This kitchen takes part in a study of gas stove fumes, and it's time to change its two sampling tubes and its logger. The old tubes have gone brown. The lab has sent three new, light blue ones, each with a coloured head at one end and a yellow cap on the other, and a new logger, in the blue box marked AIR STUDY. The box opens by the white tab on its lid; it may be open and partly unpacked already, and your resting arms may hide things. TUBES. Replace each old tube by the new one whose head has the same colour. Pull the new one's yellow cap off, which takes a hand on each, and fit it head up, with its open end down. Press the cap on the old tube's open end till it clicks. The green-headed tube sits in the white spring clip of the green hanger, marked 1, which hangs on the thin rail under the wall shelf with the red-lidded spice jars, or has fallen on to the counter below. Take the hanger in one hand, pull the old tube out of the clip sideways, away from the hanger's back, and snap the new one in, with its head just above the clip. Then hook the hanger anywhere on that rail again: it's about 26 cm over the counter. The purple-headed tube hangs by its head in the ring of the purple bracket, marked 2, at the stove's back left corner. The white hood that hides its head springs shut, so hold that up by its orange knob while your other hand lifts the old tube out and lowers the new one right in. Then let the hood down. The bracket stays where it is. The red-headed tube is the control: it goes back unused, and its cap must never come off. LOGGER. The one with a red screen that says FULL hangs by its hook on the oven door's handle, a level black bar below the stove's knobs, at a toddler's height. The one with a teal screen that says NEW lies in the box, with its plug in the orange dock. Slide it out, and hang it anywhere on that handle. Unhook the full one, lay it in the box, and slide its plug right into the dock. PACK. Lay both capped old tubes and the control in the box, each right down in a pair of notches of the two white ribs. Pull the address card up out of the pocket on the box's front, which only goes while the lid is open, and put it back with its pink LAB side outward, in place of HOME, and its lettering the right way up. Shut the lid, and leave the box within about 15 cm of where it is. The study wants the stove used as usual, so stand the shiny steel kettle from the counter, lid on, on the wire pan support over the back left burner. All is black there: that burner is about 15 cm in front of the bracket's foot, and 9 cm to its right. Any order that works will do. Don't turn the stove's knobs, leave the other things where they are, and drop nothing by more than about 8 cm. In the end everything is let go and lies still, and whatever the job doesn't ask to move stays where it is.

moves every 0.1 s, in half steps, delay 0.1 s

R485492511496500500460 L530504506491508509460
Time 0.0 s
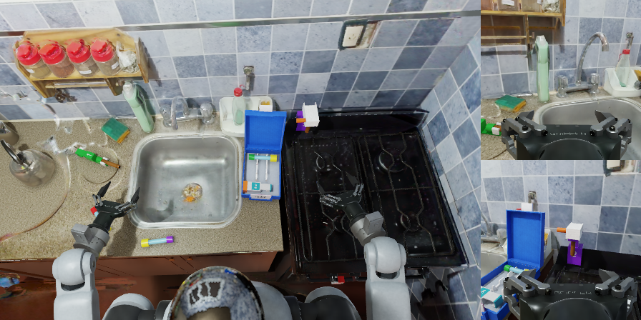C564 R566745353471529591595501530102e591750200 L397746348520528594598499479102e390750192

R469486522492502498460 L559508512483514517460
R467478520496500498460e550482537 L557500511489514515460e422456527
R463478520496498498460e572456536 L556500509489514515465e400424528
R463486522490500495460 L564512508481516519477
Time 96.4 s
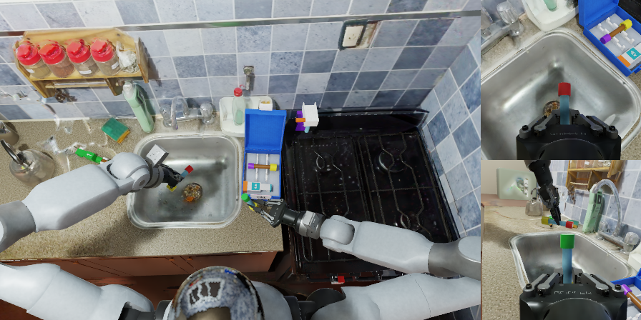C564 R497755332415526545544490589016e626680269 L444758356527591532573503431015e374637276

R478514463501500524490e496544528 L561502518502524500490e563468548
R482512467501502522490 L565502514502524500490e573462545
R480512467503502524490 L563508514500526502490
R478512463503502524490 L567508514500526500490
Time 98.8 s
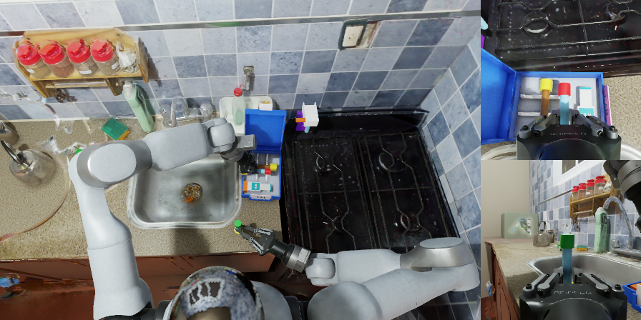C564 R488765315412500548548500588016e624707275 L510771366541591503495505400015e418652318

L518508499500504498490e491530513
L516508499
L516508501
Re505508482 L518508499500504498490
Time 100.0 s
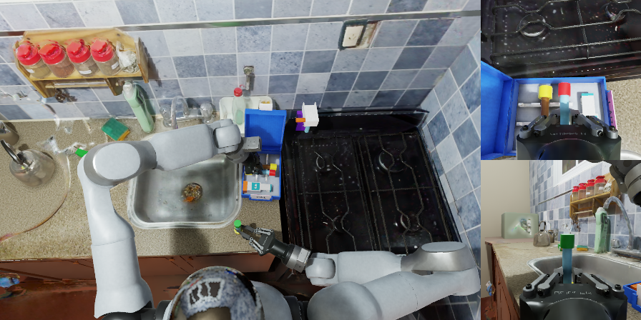C564 R488765315412500547547500588016e624708272 L513774367542591502493505400015e419657321

hold
L502506500
L502512500
L504514500500498500490
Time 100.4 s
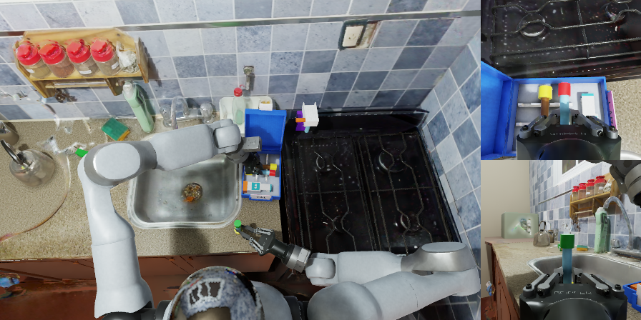C564 R488765315412500547547500588016e624708272 L514775366543591502493505400015e419658321

L504514500
L502516500e494522508
L502516500e492524508
L502510502
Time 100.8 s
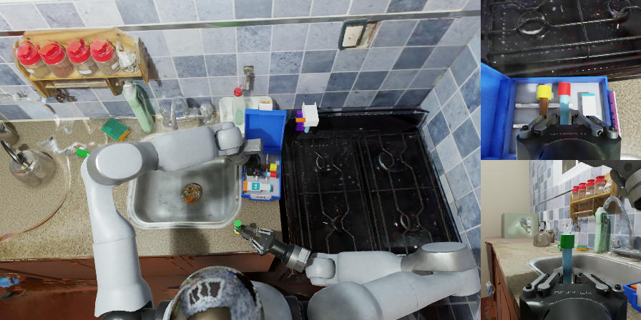C564 R488765315412500547547500588016e624708272 L514778366542591502493505400015e419661322

L502508502
L500510504
L500514502
L500514502
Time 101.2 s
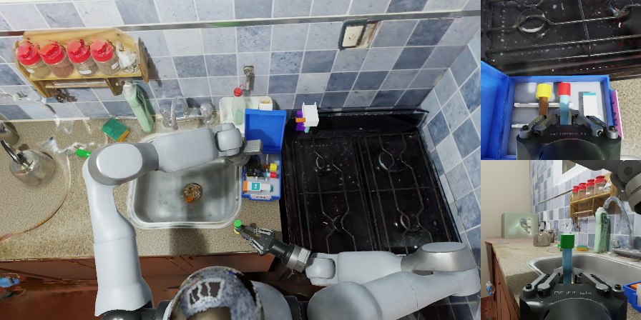C564 R488765315412500547547500588016e624708272 L514779367543590502493505400015e418663323

L500516500
L498516502e494518506
L498516502e494520506
L500514502
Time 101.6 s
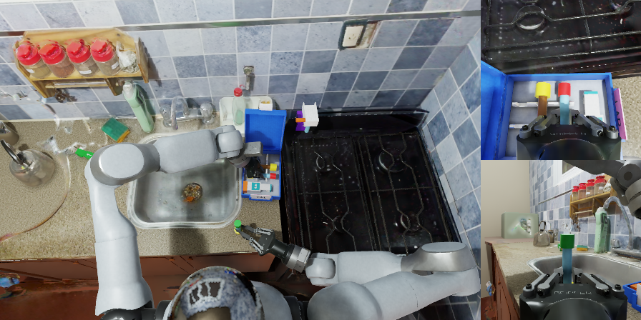C564 R488765315412500547547500588016e624708272 L514783367542591502493505400015e418665324

L500508502
hold
hold
L500500500
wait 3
L500500500500500500523
L500500500500500500523
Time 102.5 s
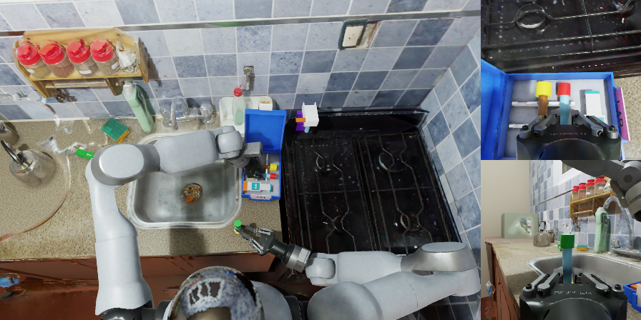C564 R488765315412500547547500588016e624708272 L514783367543590502493505400017e418666324

L500500500500500500520
L500500500500500500506
hold
hold
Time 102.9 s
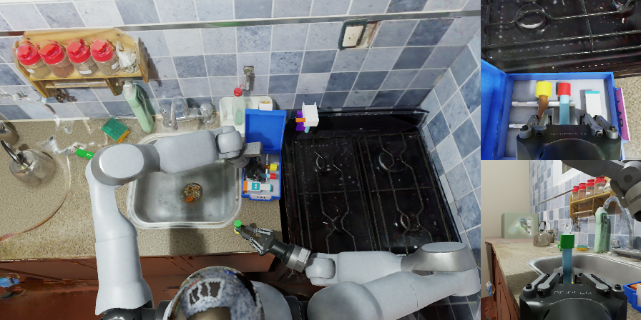C564 R488765315412500547547500588016e624708272 L514783367543590502493505400037e416665323

hold
L482460499
L464418496
L451422489502494492500
L450452469503492486500
L447478453501494486500
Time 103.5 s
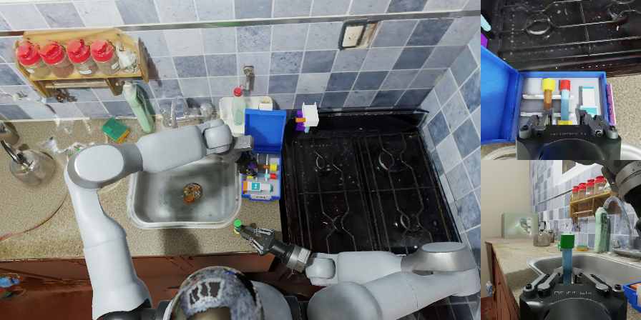C564 R488765315412500547547500588016e624708272 L505770366547588505498507400037e405659317

L451480451501492484500
L447486451501490482500
L445492447501490482500e407504440
L445490445503490482500e410508434
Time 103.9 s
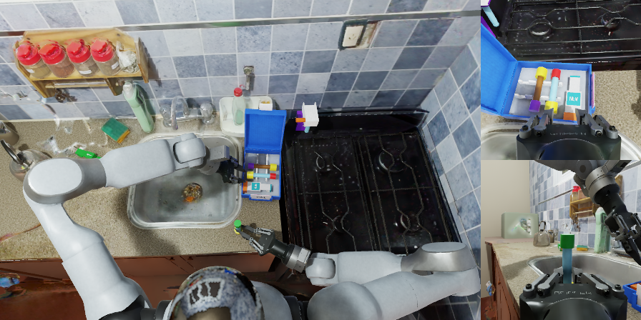C564 R488765315412500547547500588016e624708272 L494767358557582511506509401037e385660306

L445490445501490482500
L445490447501492482500
L447490449503490482500
L449488447503488480500
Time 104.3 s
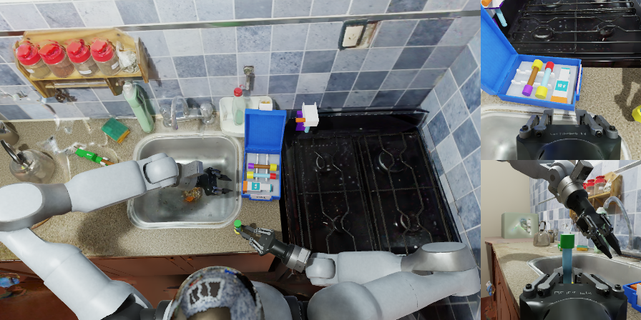C564 R488765315412500547547500588016e624708272 L482765349565573518516510402037e367665290

L453488443501490480500
L462494440503488478500
L470496434504486474500
L484500441501488480500
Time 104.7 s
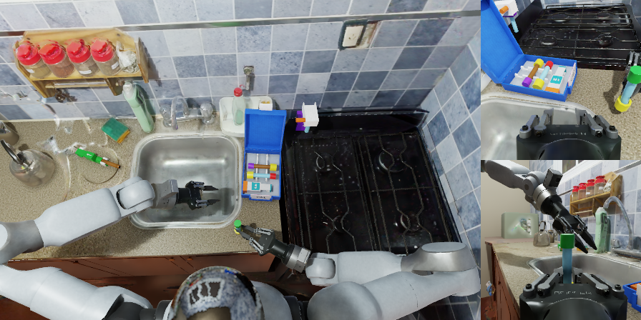C564 R488765315412500547547500588016e624708272 L473763338574562527527510404037e352675269

L498500442503488478500
L506502434506486474500
L506510440499490480500
L514506441501490480500
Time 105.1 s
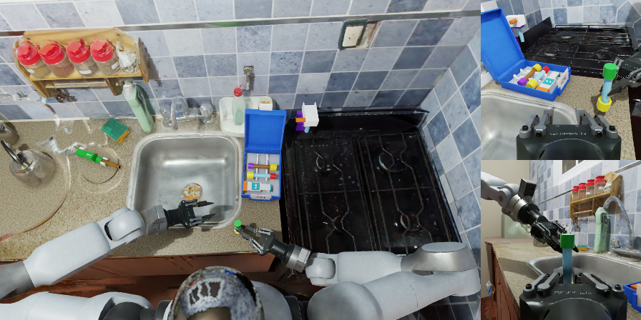C564 R488765315412500547547500588016e624708272 L472764326579550535536507407037e346689249

L514508437505486476500
L516512437499488478500
L513508443499488480500
L511508445503488480500
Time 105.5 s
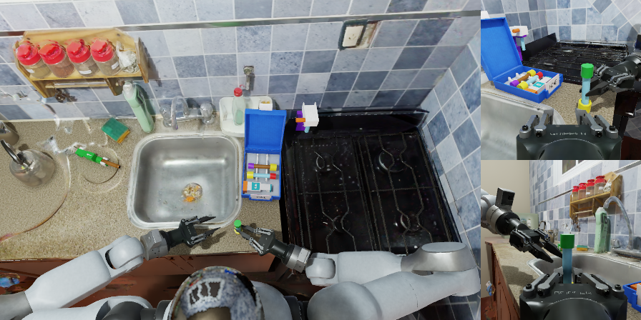C564 R488765315412500547547500588016e624708272 L474765317582536544546505411037e346696236

L513512443499488480500e501502478
L508506468499494488500
L513514485498498494500
L518518497502498496500
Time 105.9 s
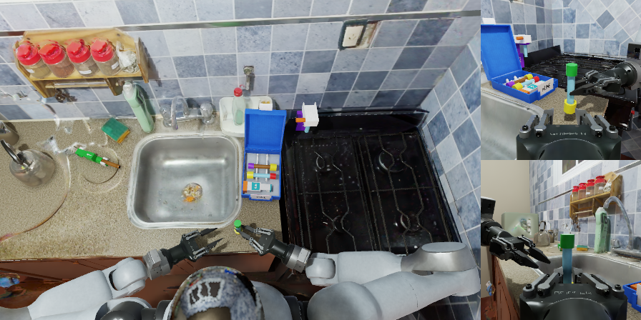C564 R488765315412500547547500588016e624708272 L477767310582527550551501414037e347695240

L516526493500500498500
L517526487e517502583
L510516497498498498500e506520528
L510510501
